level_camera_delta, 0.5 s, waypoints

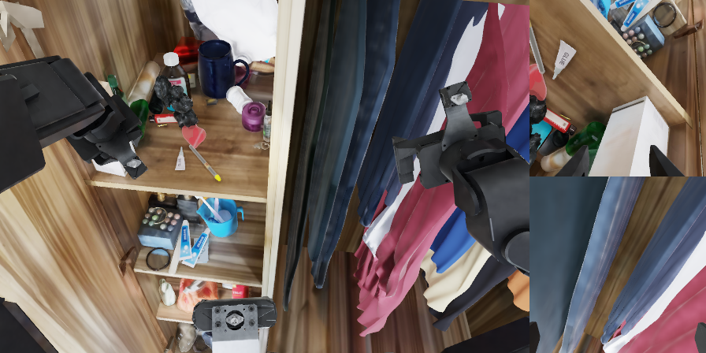R 262 374 427, -6 34 94, 94 -30 17, 99. L -235 465 470, 4 92 40, -74 29 -61, 38. Camera 983, 2 75 66, 100 -3 0

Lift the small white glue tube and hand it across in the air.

R500500500 L562553600480560525501
